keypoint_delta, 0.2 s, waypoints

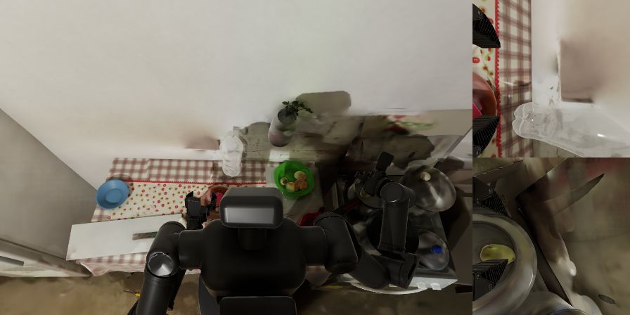R 590 1179 542, 31 83 46, 86 -4 -51, 57. L -166 1248 499, 6 45 89, 100 -1 -7, 89. Camera 1399, -1 87 49, 100 1 0

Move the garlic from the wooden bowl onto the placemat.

R440496527492500507509500498 L518501491484518492509519486
